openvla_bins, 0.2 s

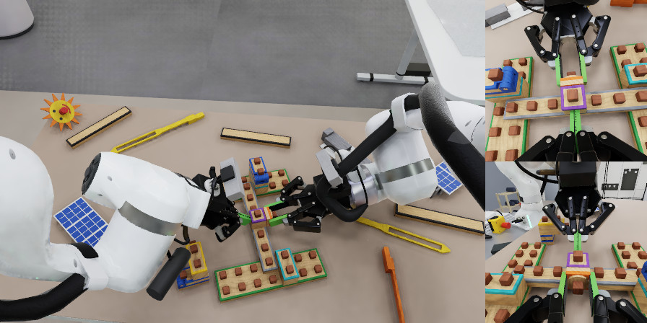R 66 116 794, -95 31 3, -23 -75 62, 30. L 3 125 780, 69 32 65, 22 76 -61, 0. Camera 738, 0 -64 -77

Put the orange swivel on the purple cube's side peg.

129 128 128 128 128 128 0 128 128 128 128 128 128 1
